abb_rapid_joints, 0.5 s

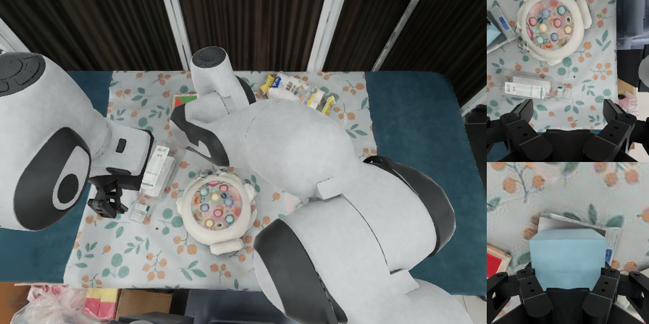R joints 31 42 3 -91 -2 133 40, 584 130 60, 0 0 -100, -78 -63 0, 62. L joints 1 -42 -1 -154 0 112 46, 325 253 301, 0 1 -100, -100 0 0, 85. Camera 159 -7 857, 40 7 -91, 13 -99 -2
T_ROB_R: MoveAbsJ [30.8,42.0,2.6,-91.1,-2.4,132.7,40.3], vmax, fine, tool0;
T_ROB_R: g_MoveTo 61.6;
T_ROB_L: MoveAbsJ [0.9,-41.5,-0.6,-154.1,0.0,112.3,45.5], vmax, fine, tool0;
T_ROB_L: g_MoveTo 85.0;

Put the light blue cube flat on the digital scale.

T_ROB_R: MoveAbsJ [30.6,42.0,2.7,-91.5,-2.5,133.1,40.2], vmax, fine, tool0;
T_ROB_R: g_MoveTo 85.0;
